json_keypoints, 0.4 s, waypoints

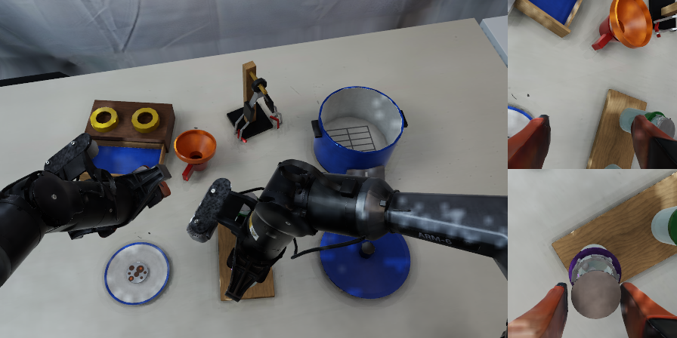R 219 -5 115, 11 18 -98, 79 -62 -2, 35. L 325 132 145, 40 -38 -83, 15 -87 47, 57. Camera -9 39 743, 50 -11 -86, -21 -98 0
{"right": {"points": [205.7, -26.3, 232.4, 198.0, 11.6, 115.6, 240.9, -22.1, 114.6]}, "left": {"points": [277.5, 178.5, 244.9, 330.9, 98.9, 163.0, 319.2, 165.7, 126.6]}}

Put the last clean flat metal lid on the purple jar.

{"right": {"points": [206.2, -20.9, 220.2, 202.8, 12.7, 102.9, 237.8, -13.9, 102.5]}, "left": {"points": [310.2, 192.1, 216.8, 360.2, 121.9, 124.8, 361.1, 196.0, 101.5]}}
